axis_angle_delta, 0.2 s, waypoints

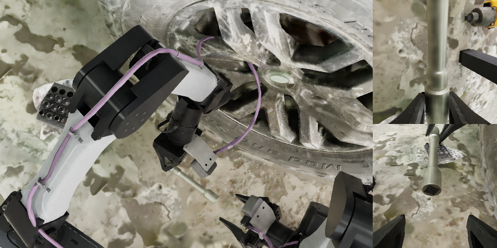R 249 -37 221, 6 94 -33, 100 -6 1, 56. L 259 134 240, -49 0 -87, -87 2 49, 21. Camera 68 -33 1138, 30 19 -93, 54 -84 0

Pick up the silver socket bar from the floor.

right position: 0.0 0.0 0.0; rotation: -0.76 0.56 -0.33 0.5; gripper: 5.5
left position: 0.4 -1.5 0.0; rotation: 0.89 0.20 -0.41 0.3; gripper: 0.0
